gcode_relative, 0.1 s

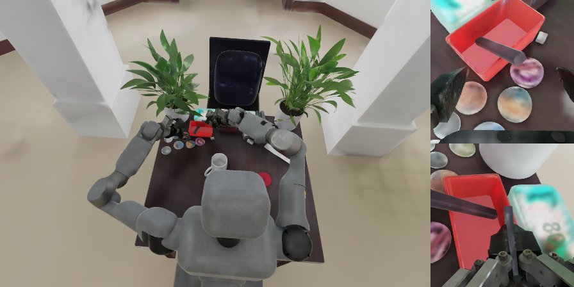R 717 149 98, 39 59 -71, 92 -19 35, 8. L 627 236 105, 51 -52 -68, -71 -71 1, 88. Camera -155 40 1245, 53 3 -85, 8 -100 1

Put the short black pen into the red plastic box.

T1 G91 G1 X2.7 Y4.1 Z-9.3 A0.4 B-0.3 C0.4 S0.0
